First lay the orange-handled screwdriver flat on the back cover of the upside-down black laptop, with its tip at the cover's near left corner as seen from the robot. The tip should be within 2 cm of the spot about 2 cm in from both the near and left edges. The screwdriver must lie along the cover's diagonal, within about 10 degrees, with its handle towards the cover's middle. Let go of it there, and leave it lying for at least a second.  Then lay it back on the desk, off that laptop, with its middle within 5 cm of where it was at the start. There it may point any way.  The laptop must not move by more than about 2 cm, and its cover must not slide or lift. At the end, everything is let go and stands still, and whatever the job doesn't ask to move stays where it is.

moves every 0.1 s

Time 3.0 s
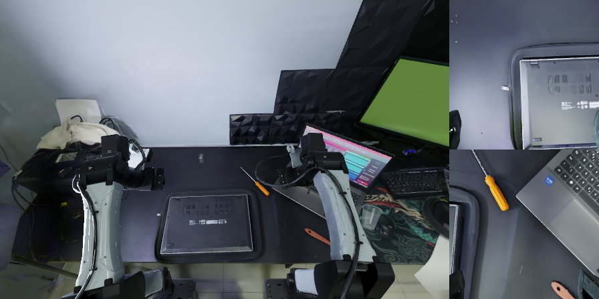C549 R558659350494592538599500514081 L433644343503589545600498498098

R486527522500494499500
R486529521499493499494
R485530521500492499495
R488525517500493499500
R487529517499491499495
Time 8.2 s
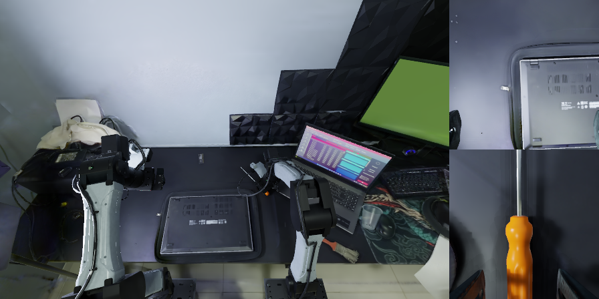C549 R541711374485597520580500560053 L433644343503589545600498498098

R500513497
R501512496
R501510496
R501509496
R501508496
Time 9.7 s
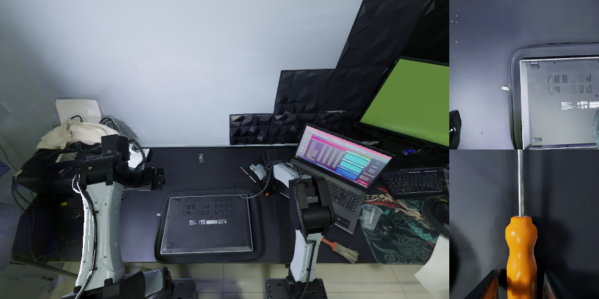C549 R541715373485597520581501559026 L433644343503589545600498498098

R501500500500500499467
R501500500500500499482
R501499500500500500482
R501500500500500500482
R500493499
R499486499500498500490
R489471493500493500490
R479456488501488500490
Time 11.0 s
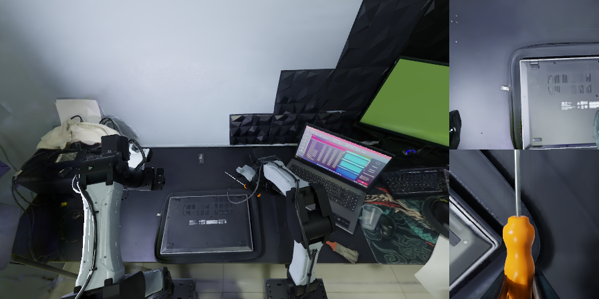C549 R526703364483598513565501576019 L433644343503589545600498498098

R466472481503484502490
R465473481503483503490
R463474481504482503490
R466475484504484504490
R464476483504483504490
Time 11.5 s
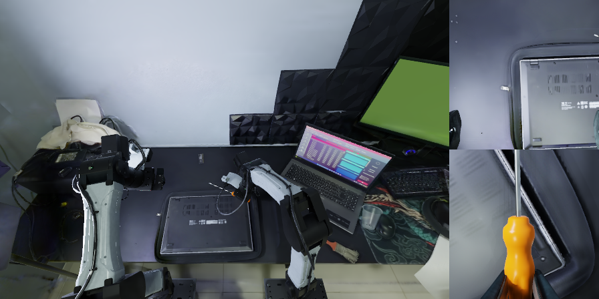C549 R513700355482598508547502588019 L433644343503589545600498498098

R463476483504482505490
R468477486504485505490
R466478485503483505490
R464479484503481505490
R471480488503485505490
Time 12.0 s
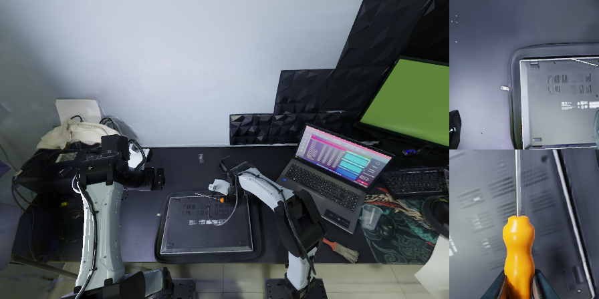C549 R500698348480598505528501596019 L433644343503589545600498498098

R469485486502483505490
R469490484501481504490
R464492482500478504490
R461496480500475504490
R464499480499475504490
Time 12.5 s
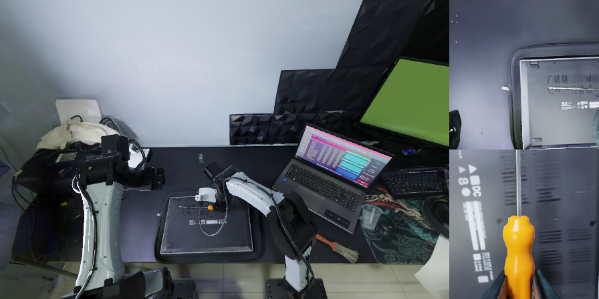C549 R488698341478598501503500600019 L433644343503589545600498498098

R468500482499475503490
R470500484499475503490
R472500485499475504490
R475502485498475504490
R478503487498475504490
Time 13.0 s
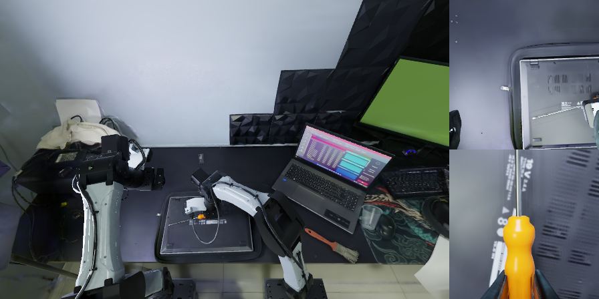C549 R477701335478597494474500597019 L433644343503589545600498498098

R484500491498481503490
R486500491498482503490
R487499492498482503490
R488499492498485503490
R490500492498486503490
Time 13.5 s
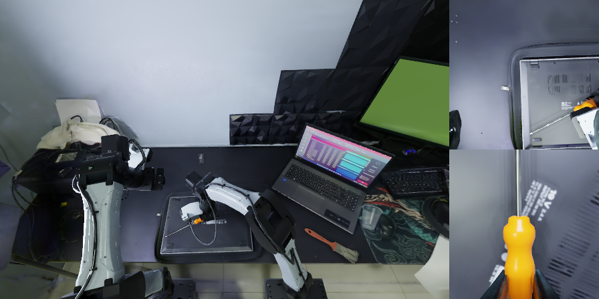C549 R473704333480597490456500590019 L433644343503589545600498498098

R492500493498488503490
R492500494498488503490
R492501495498490503490
R492501495498491503490
R493500496498494503490
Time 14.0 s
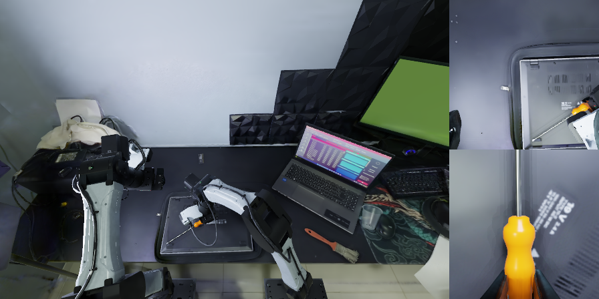C549 R473707332482598488447500585019 L433644343503589545600498498098

R493499497498495503490
R493497497498497504490
R493496497498497504490
R494496497497498503490
R495497497497498503490
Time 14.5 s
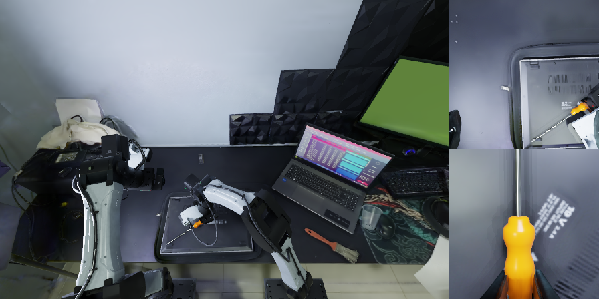C549 R472707332481597488445500584019 L433644343503589545600498498098

R495497496497498503490
R496496497498498502490
R497496498
R498497499
hold
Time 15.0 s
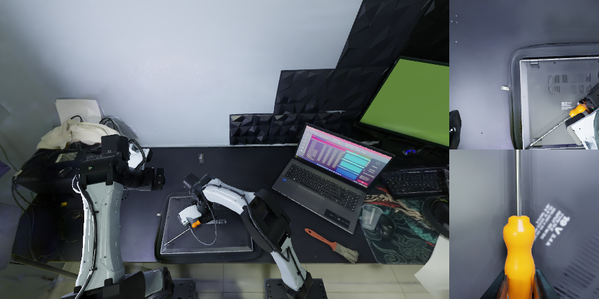C549 R471706332479597486444500583019 L433644343503589545600498498098

hold
hold
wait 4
R501503501
R502505501
R502507501
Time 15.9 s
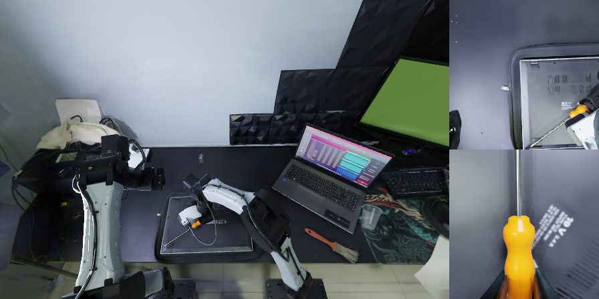C549 R471706331479597485444500583019 L433644343503589545600498498098

R502508501
R502508500
R503507499
R504507499499500499522
R504507499499500499522
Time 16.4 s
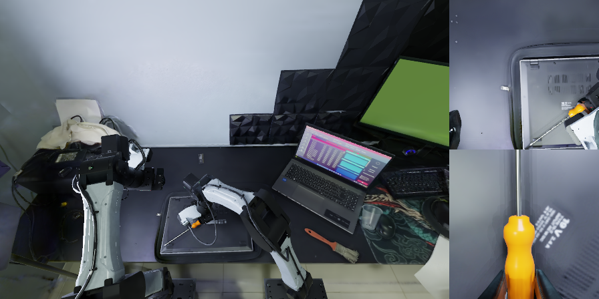C549 R470707332479597486444500583030 L433644343503589545600498498098

R504507499499500499519
R504506499
R503504500
R501502501
R502495500500500500512
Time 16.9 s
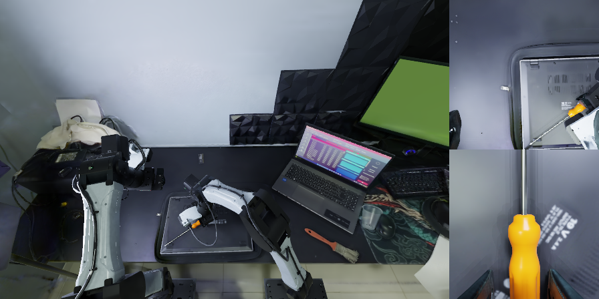C549 R471708331479597485443501582043 L433644343503589545600498498098

R502488500500500500512
R504477502500500500507
R506466505
R506463506
R507466507
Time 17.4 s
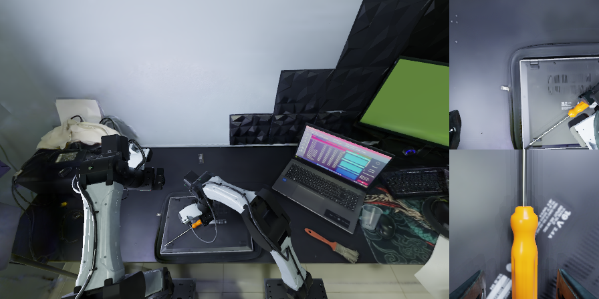C549 R472704332480597484443502582052 L433644343503589545600498498098

R506474503
R504477501
R500478501503500502500
R499478502503500503500
R498478503503500503500
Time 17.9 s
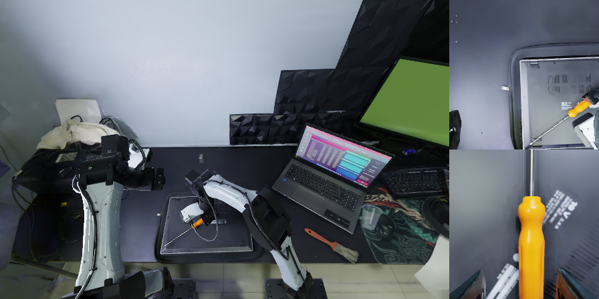C549 R474703332482597482443505582052 L433644343503589545600498498098

R498478503503500503500
R498480503503500503500
R499486502503500503500
R500494501
hold
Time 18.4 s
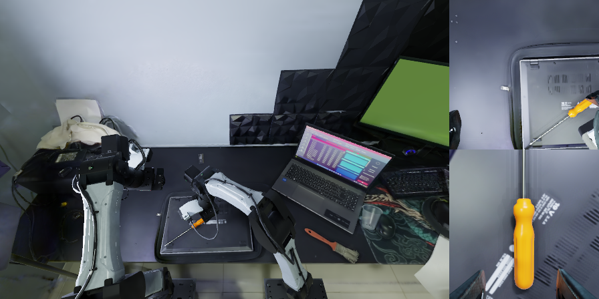C549 R473696333479597486443500582052 L433644343503589545600498498098

R501505500
R501505500
R501505500
R501505500
R501505500
R501504500
R500503500
R500503500
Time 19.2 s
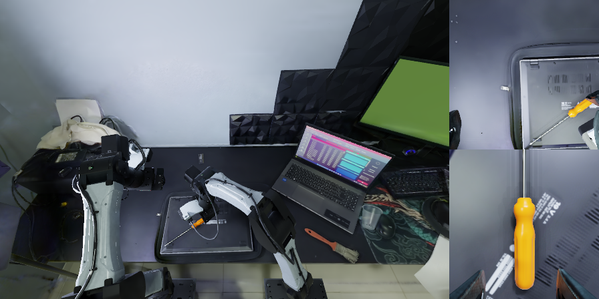C549 R473697333479597485443500582052 L433644343503589545600498498098

R500502500
R499508500
R497512500
R495518499
R494520498
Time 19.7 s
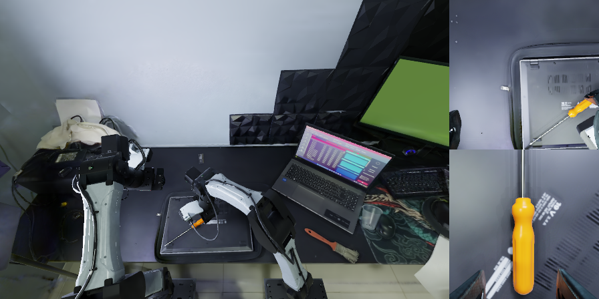C549 R473699333478597486443499582052 L433644343503589545600498498098

R495519499
R495517499
R495515498
R494514498499501499500
R496512497
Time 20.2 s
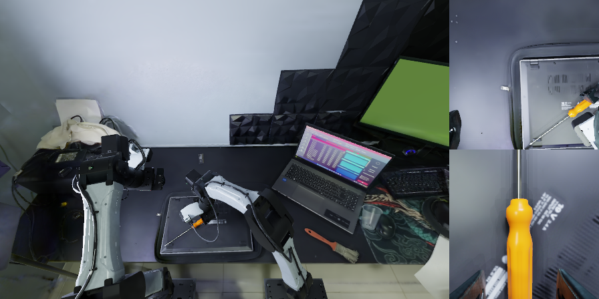C549 R472703333478597486443499582052 L433644343503589545600498498098

R495513496
R496513496
R496513495
R497512495
R497510496
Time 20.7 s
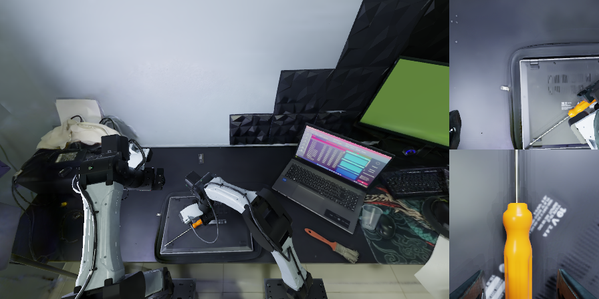C549 R472705333478597486443499582052 L433644343503589545600498498098

R497508496
R497507496
R498507496
R498507496
R498506497
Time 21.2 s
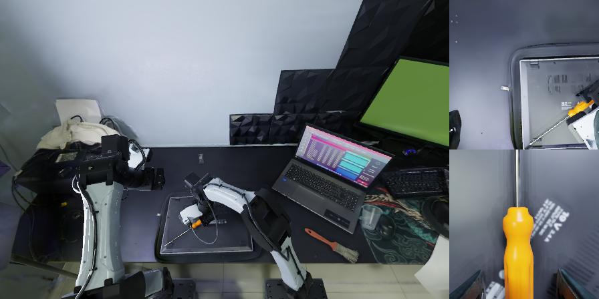C549 R471707332479597485443500582052 L433644343503589545600498498098

R499503498
hold
hold
hold
hold
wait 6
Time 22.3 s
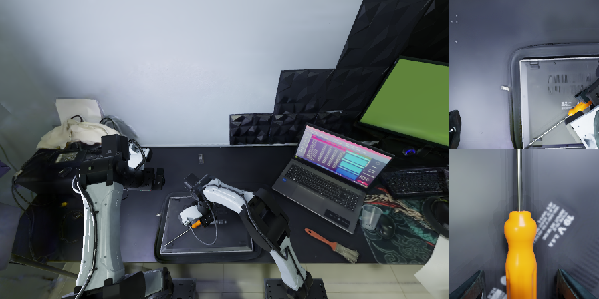C549 R471708332479597485444501583052 L433644343503589545600498498098

R500499501501501500460
R500499501501500500460
R500498501501500500467
R500499501500500500482
R500498500500500500482
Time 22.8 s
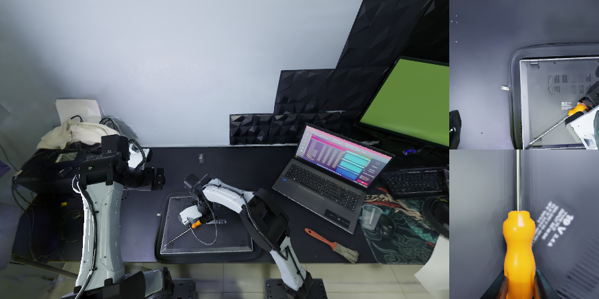C549 R471708332479597485444501583019 L433644343503589545600498498098

R500499500500500500482
R502492502500501500490
R504486503500502500490
R517476511500508500490
R529467519501513501490
R539466525501516501490
R543469526502517501490
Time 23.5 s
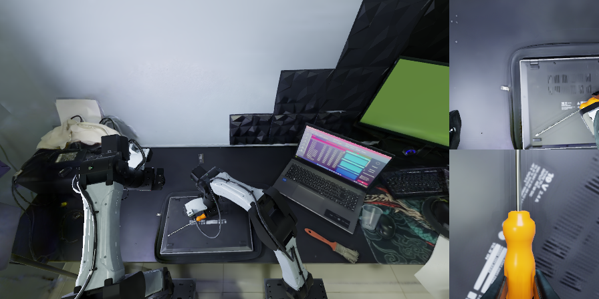C549 R478700338477597488454500589019 L433644343503589545600498498098

R543478521500516500490
R543488516499515499490
R542491517498516499490
R538491515499515499490
R538491518500516500490
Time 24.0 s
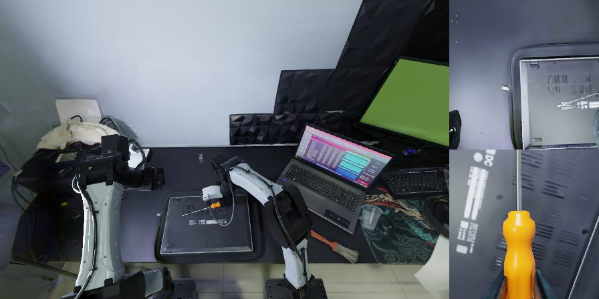C549 R494697347476597493473501596019 L433644343503589545600498498098

R539492518500516500490
R535493515500515500490
R535494517501516501490
R536495517501517501490
R530495515501514501490
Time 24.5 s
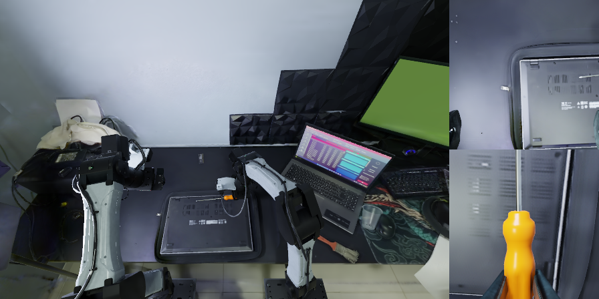C549 R508696354475597496494502600019 L433644343503589545600498498098

R531496518502516501490
R533498519502518501490
R525498514502514501490
R527499516502516501490
R529500518503518501490
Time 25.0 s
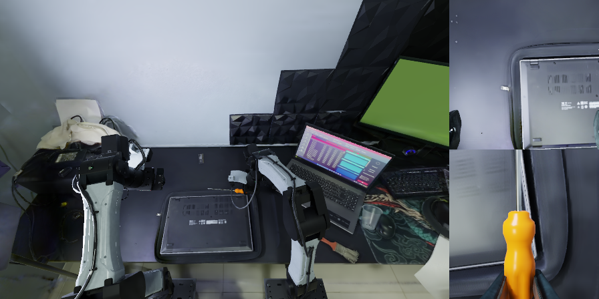C549 R520697360475597501514502599019 L433644343503589545600498498098

R532504520502521500490
R534506520502523500490
R532508520502524500490
R529512518502524500490
R525515517501524500490
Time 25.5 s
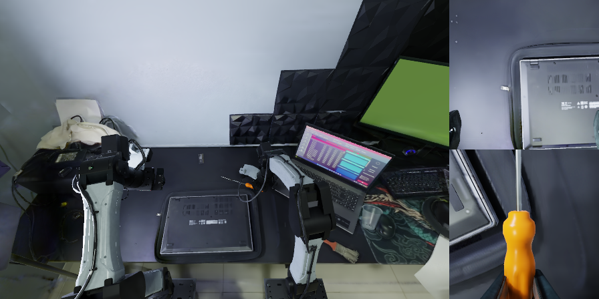C549 R532700366477597509541501591019 L433644343503589545600498498098

R523517516501525500490
R520519515501525500490
R518522513501525500490
R513518510500519500490
R511517510501518500490
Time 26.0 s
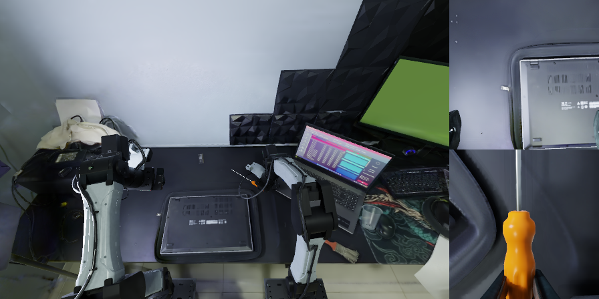C549 R538705370481597515564501577019 L433644343503589545600498498098

R510517510501517500490
R509516507501515500490
R509516506500513500490
R508515506500512500490
R507515506501511500490
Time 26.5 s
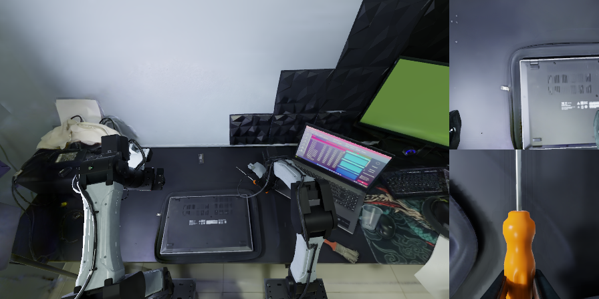C549 R539708371483597518575501566019 L433644343503589545600498498098

R506515504500510500490
R506515503500509500490
R505513504501506500490
R505512503501504500490
R505510503
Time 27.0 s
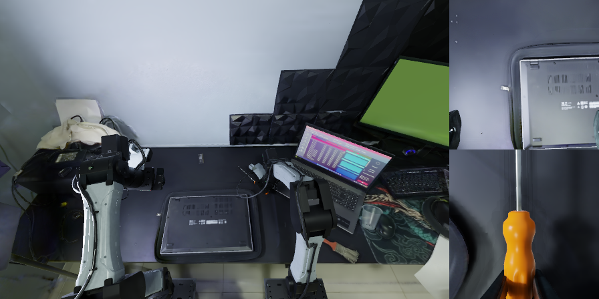C549 R540711372485597519579501561019 L433644343503589545600498498098

R504509503
R504508503
R505508502
R505508501
R505508501
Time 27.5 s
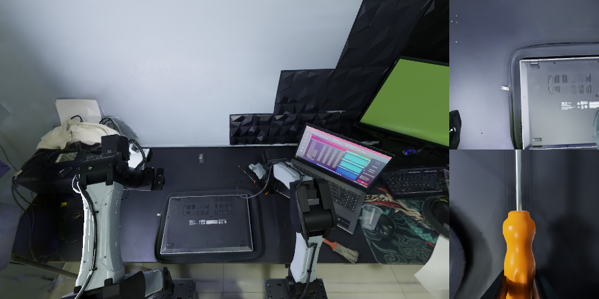C549 R540712372485597520580500560019 L433644343503589545600498498098

R504507501
R502504501
hold
hold
hold
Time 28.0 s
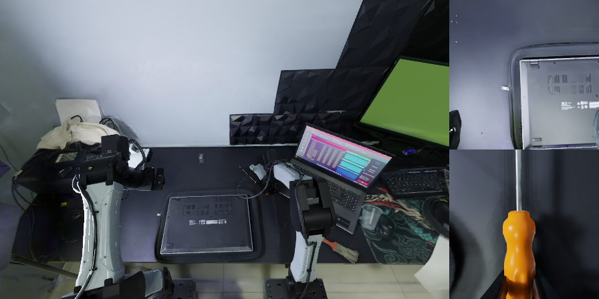C549 R541713372485597520580500559019 L433644343503589545600498498098

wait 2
R500502500
R501506499
R501507499
R501507500
R500504501
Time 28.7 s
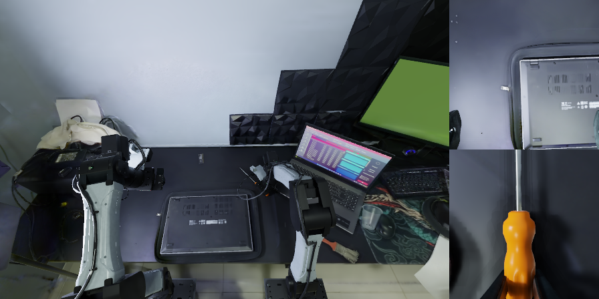C549 R541715372485597520580500559019 L433644343503589545600498498098

R500502502
R500502501500499500522
R500502500500499500522
R500502500499499500519
hold
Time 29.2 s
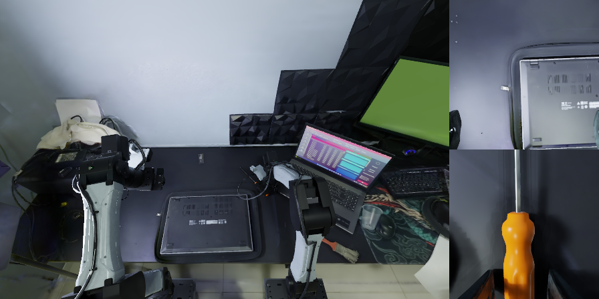C549 R541715372485597520581500559040 L433644343503589545600498498098

hold
hold
R500495499500499500512
R500489499500499500512
R500474496499499500507
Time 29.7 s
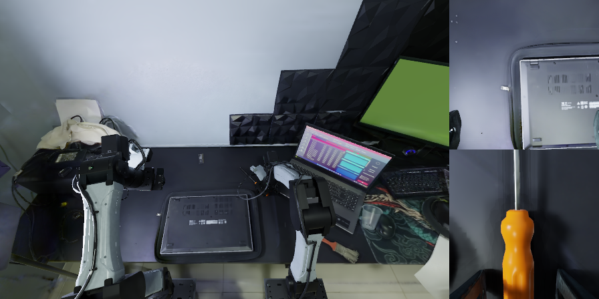C549 R542715372485597519580501559051 L433644343503589545600498498098

R499458495
R500444491
R501435486503500500500
R502439481504500500500
R502449480503500500500
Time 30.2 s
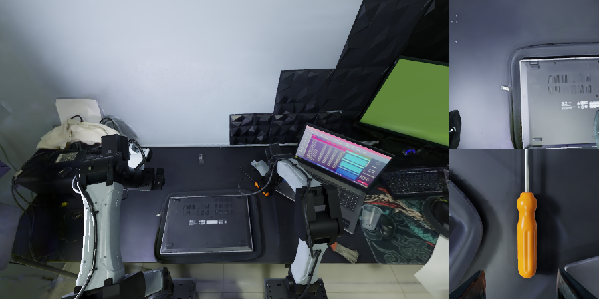C549 R542700368485597519580501559052 L433644343503589545600498498098

R502464482
R502473486
R501480492
R501482496
R501482499504500500500
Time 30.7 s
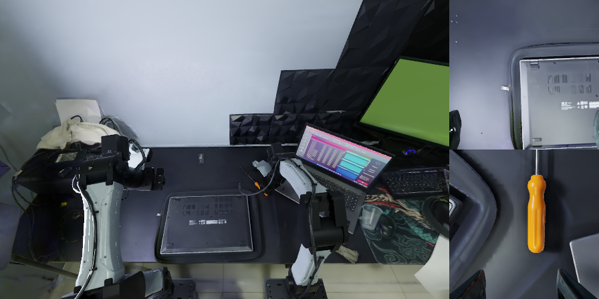C549 R542696364485598516580502559052 L433644343503589545600498498098

R500482500504500500500
R500482501505500500500
R500482501505500501500
R500484502505500501500
R500490502503500500500
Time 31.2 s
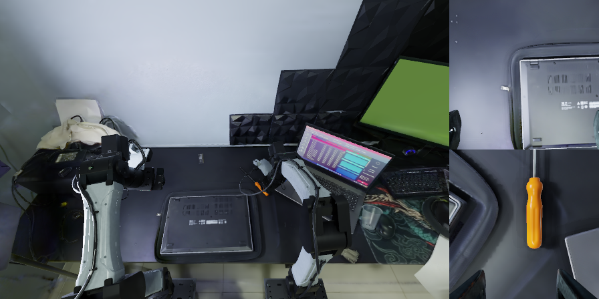C549 R543692363485597519581500559052 L433644343503589545600498498098

R500497502
hold
hold
hold
hold
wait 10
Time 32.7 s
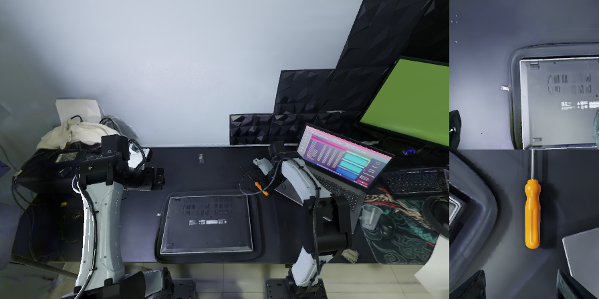C549 R543692364485597520580500559052 L433644343503589545600498498098

hold
hold
hold
hold
hold
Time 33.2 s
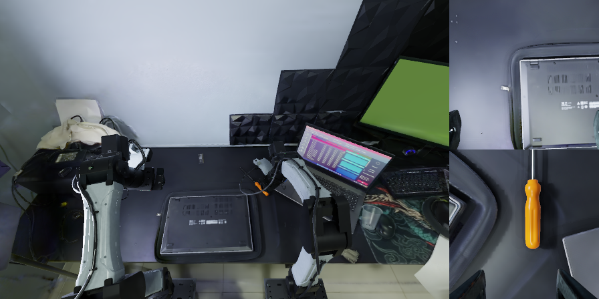C549 R543692364485597520580500559052 L433644343503589545600498498098

hold
hold
hold
hold
hold
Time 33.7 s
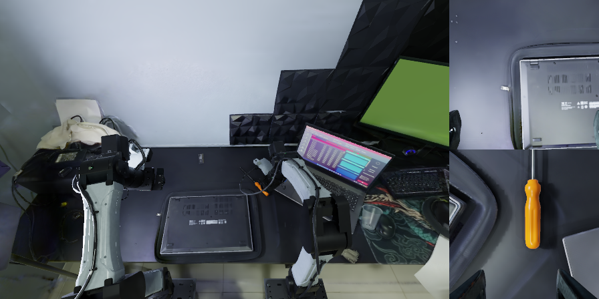C549 R543692364485597520580500559052 L433644343503589545600498498098

done
